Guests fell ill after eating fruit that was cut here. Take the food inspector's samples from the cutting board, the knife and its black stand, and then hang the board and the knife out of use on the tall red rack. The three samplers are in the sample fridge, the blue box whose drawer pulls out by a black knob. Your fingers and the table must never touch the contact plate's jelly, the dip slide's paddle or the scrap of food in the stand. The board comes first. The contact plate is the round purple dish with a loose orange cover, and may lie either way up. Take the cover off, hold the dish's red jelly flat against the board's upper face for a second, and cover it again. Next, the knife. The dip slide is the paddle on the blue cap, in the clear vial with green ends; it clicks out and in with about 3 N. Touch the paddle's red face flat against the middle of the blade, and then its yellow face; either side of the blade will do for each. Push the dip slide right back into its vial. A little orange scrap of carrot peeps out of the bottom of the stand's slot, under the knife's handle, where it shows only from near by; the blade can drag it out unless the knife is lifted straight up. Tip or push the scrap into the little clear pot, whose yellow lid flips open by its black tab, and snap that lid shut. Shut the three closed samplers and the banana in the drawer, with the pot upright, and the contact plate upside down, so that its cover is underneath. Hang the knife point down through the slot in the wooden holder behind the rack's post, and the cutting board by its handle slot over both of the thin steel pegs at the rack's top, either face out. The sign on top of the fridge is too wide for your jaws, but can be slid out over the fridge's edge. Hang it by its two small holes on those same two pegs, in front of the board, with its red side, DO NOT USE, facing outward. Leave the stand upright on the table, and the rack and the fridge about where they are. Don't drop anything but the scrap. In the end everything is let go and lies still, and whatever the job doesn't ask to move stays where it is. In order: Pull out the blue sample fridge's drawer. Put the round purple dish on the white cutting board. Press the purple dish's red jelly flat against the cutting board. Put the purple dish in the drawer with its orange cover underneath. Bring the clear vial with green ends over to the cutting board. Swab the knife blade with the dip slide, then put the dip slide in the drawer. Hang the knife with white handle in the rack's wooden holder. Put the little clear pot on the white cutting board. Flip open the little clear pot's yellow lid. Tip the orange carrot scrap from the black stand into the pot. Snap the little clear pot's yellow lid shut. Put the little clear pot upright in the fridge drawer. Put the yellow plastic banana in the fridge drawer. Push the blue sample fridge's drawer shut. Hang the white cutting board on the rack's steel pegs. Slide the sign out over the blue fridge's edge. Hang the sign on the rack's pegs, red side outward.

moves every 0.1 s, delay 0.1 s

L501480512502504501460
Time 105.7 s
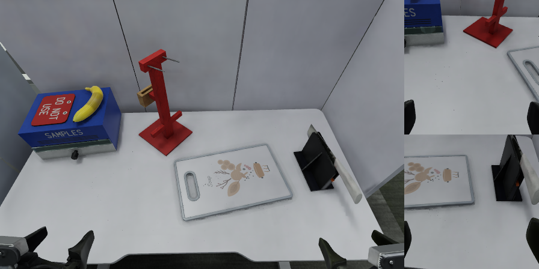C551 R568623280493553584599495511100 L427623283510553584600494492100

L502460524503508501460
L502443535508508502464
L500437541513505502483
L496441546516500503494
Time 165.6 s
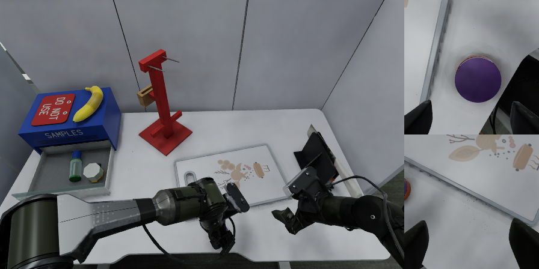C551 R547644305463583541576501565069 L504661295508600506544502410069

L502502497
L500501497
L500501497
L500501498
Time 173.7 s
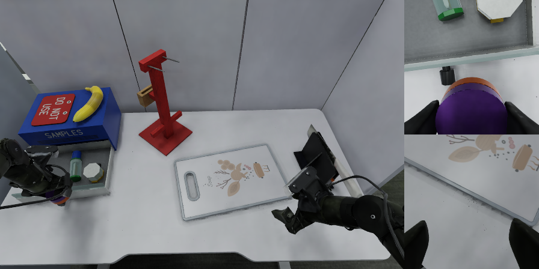C551 R547643305463583542576501565069 L393651316498600509600502499056

L465499520499496499490
L474497515
L474498515500499499490
L472499517
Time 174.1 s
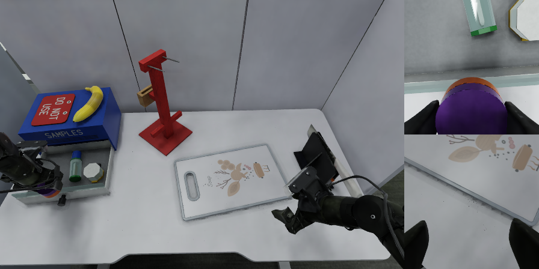C551 R547643305463583542576501565069 L382654322498600507600502504056

L466500521500499499490
L475498516
L477504515
L478511515
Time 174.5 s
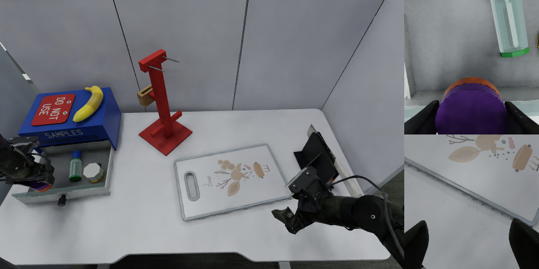C551 R547643305463583542576501565069 L373657328498600507600501506056

L480511515501501499490
L487516511
L492526505
L497523503
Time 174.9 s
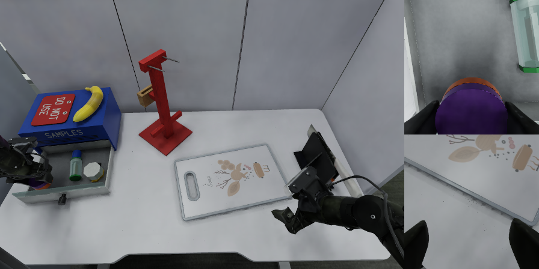C551 R547643305463583542576501565069 L368664331500600506600500506056

L499517503
L499512504
L499509504
L500506503
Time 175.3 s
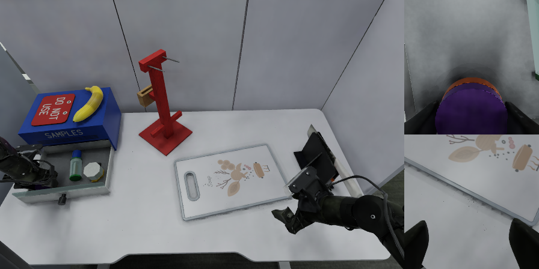C551 R547643305463583542576501565069 L367672331500600507600500506056

L500504503
L501501503
L501500503
L501501502
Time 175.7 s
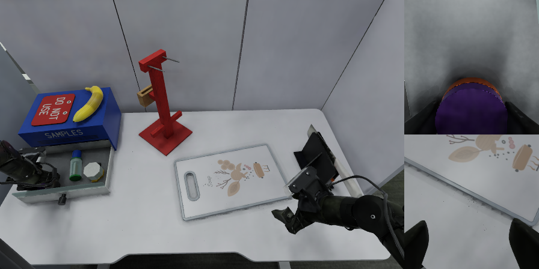C551 R547643305463583542576501565069 L367674331500600507600500507056

L501503502
L502502501
L502501500
L502501500
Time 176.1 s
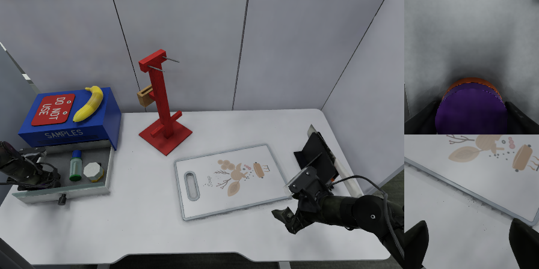C551 R547643305463583542576501565069 L367675332499600508600500507056

L503501500499501500514
L503501500499501500512
L502501500499501500510
L502499499
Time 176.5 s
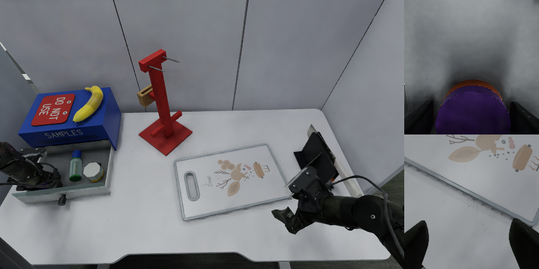C551 R547643305463583542576501565069 L367676332499600509600501507066

L502497499
L502497499
L501497500
L501497500
L500497500
L500498500
L500498500
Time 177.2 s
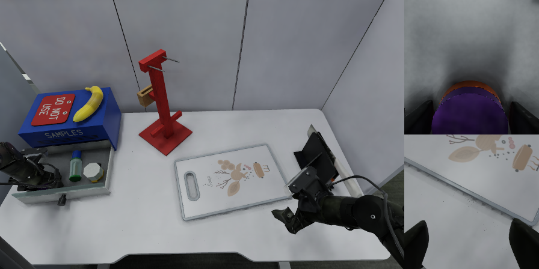C551 R547643305463583542576501565069 L367676332499600508600500506067

L499498501
L499498501
L499498501
L499498501
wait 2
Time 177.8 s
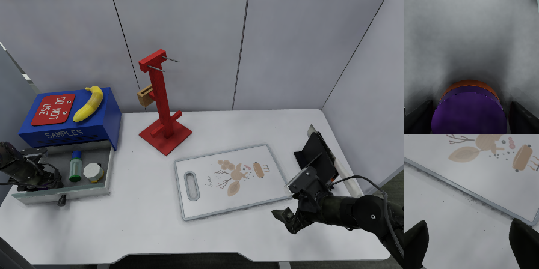C551 R547643305463583542576501565069 L367676332499600507600500506067

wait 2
L500483500
L500467499
L506453502503498501500
L512448505505495502500
L523459511507491502477
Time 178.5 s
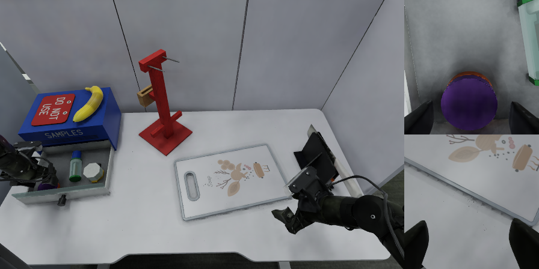C551 R547643305463583542576501565069 L368665332498600509600502506067

L528472516507489502477
L529484517507488501487
L519494510504491500500
L514503509502493500500
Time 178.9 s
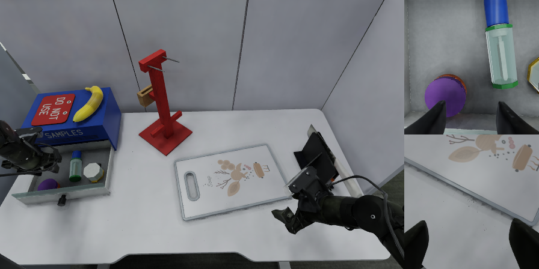C551 R547643305463583542576501565069 L377654337495599516599503516044

L512509508501494499500
L513511508500494499500
L511512508500494499500
L509512507500495499500
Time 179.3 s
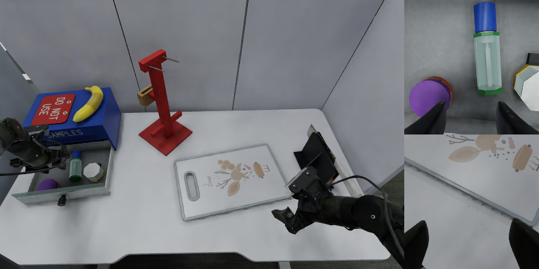C551 R547643305463583542576501565069 L381655339494598516598502522044

L507512505500496499500
L507512505500497498500
L507512504499497498500
L507512505499497499500
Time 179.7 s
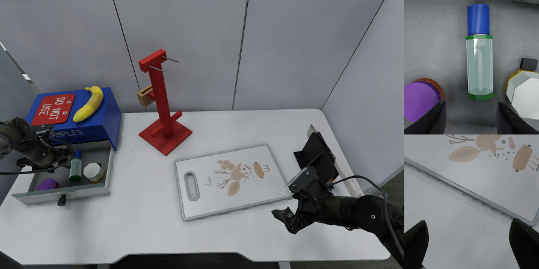C551 R547643305463583542576501565069 L383656340494599516597501525044

L505511504500497499500
L503509503
L501507502
L501507501
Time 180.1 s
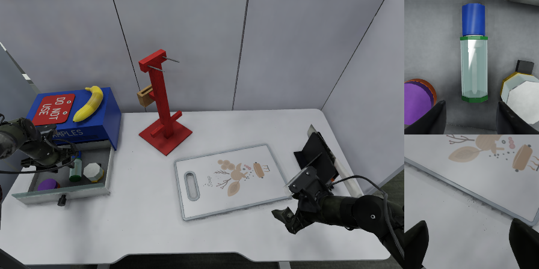C551 R547643305463583542576501565069 L385657341495599516596501527044

L501507501
L500507501
L500506501
L500504500
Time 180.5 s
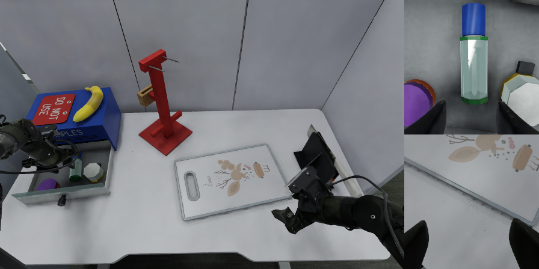C551 R547643305463583542576501565069 L385659342495599516596501528044

hold
hold
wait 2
L500511504
L499520508500499500500
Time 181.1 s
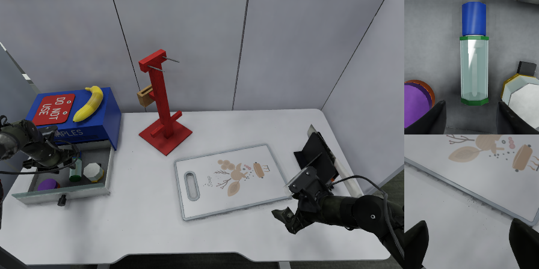C551 R547643305463583542576501565069 L385660342495599516596501528044

L499521508
L499520507
L499516507
L499514506
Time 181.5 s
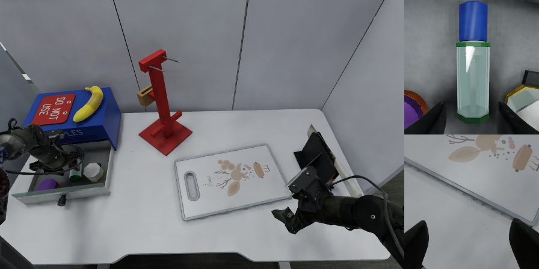C551 R547643305463583542576501565069 L385666344495599515596501529044

L499512505
L499510504
L499506503
L499505503
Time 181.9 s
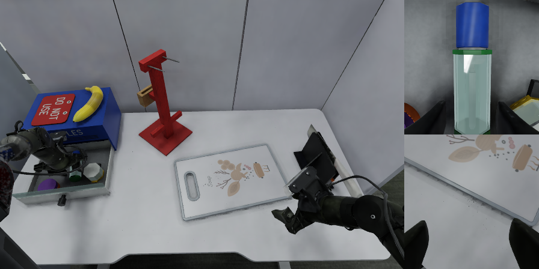C551 R547643305463583542576501565069 L384671345495599515596501529044

L499506503
L499507504
L499506504
L499503503
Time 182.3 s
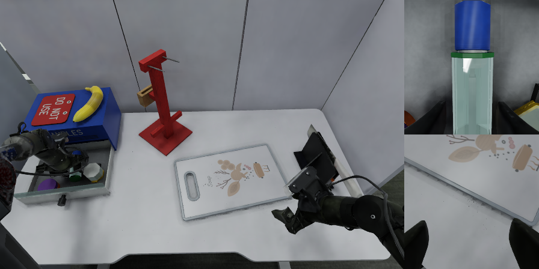C551 R547643305463583542576501565069 L384673346495599515596501529044

L500500503
L500499502500499500460
L500498502500499500460
L499498502500500500468
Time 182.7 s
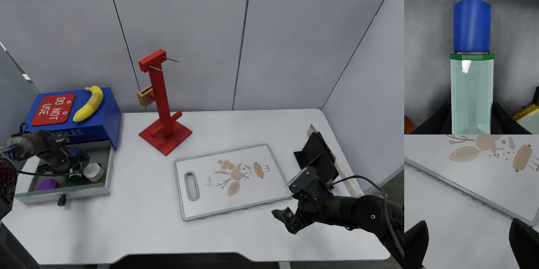C551 R547643305463583542576501565069 L384674346495599515596501530033

L499498502500500500468
L499498501500500500468
hold
hold
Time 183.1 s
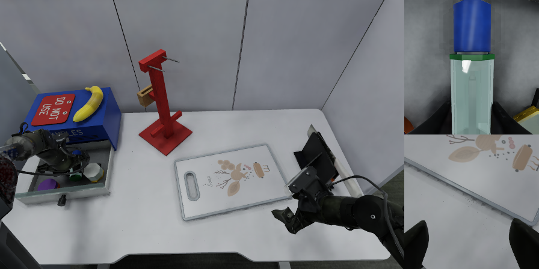C551 R547643305463583542576501565069 L384674346495599515595500530033

hold
hold
hold
hold
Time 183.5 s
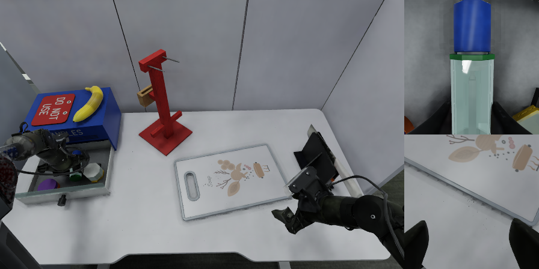C551 R547643305463583542576501565069 L384674346495599515595500530033

R488494507506499500494 L500485498
R475489513512498499494 L501471496
R470486517515498499488 L501464496
R471485518517500502488 L510461493502503499490
R472484517517501506489 L519463490503505497490
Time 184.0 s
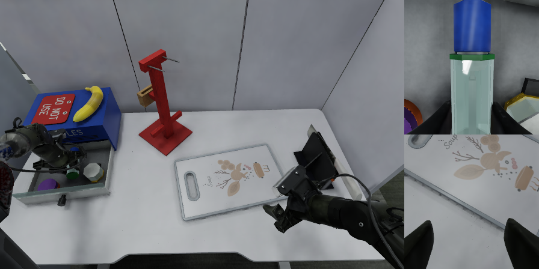C551 R538640309462577551573492567055 L385665345496599515596500529033

R472485515516502508495 L523466488503507496490
R475487511513502510500 L533475486504509494490
R477488508512502512500 L540483485504511493490
R477489507511501513500 L545487484505513492490
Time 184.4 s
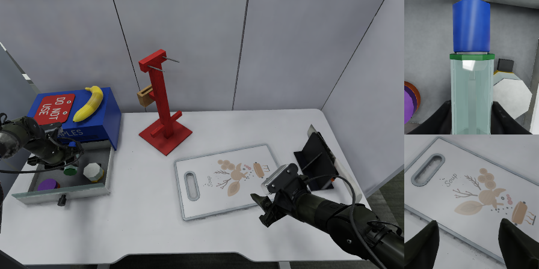C551 R530634313456563563576490564050 L393655341501598519598495521033

R484493505507501510500 L532491489504509494490
R485492503506500510500 L532491489505509494490
R484492501505500512500 L535490488506510494490
R482490500505499514500 L542488486507513493490
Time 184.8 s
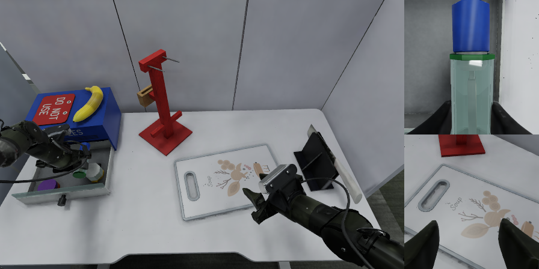C551 R526631314450554568578493562050 L402653338509597522599488512033

R482489499504499517500 L544487487508514493490
R483489499503498519500 L544486488509514493490
R484490497502497518500 L541487488509513494490
R483490494501495518500 L541488488509513494490
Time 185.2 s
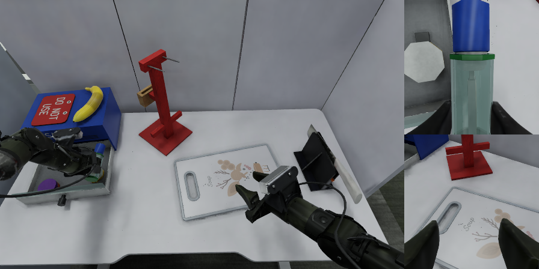C551 R521628314443541571579505561050 L416648333520594527598480495033

R484489493500494518500 L542488488510514494490
R487491493499495517500 L538489490510512494490
R487491491497494517500 L538488489510513494490
R487491489496494517500 L539487489510514494490
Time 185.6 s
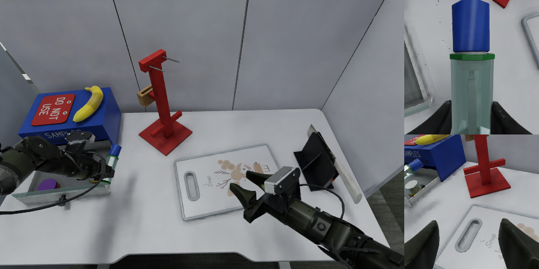C551 R517624313432528568573522564050 L430644328532589531594475477033

R489492490496494516500 L535488490509512494490
R490492488495493516500 L537488489509513494490
R491492487494492516500 L539488488510514493490
R492493487494492514500 L534490490509512494490
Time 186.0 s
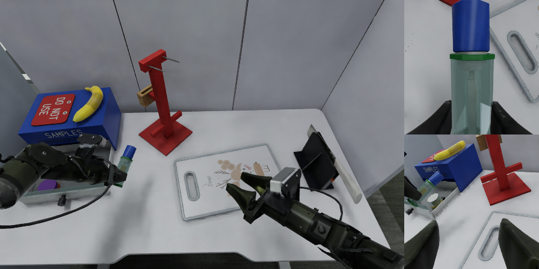C551 R514622311426520564566536566050 L440641324541585533588472463033

R492493485492491514500 L535489489509513494490
R493493483491490515500 L537488489509514493490
R493495485492491513500 L532489490508512494490
R494495483491490513500 L534489489508512494490
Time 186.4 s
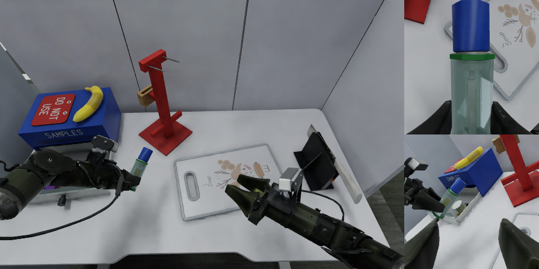C551 R512619307417511555552553567050 L453637320553578532578470445033

R495494482490490513500 L537488488508513493490
R496495483491491511500 L532490489507512494490
R496498487494493507500 L534489489507513493490
R497501492497496503500 L536488488507514493490
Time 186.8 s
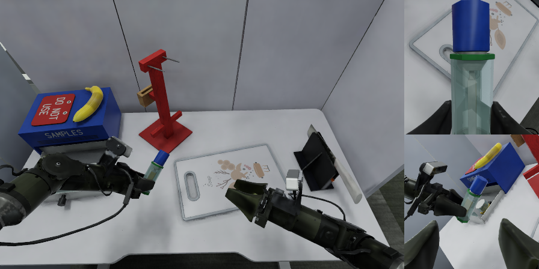C551 R511616304413505548540565565050 L463634316562573529567470432033

R498502495498497501500 L532490489506512493490
R499503496 L534489488506512493490
R499503496 L537489488506513492490
R498502496 L534491489505512493490
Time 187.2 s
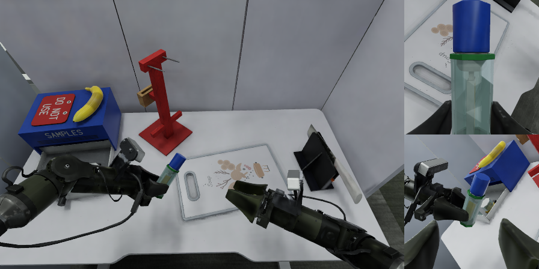C551 R511616303412505547538566565050 L475630311572566523553471420033

R498502496 L535490489505513492490
R499502497 L536489490505512492490
R499501498 L535488490505512492490
L524491495504507495490
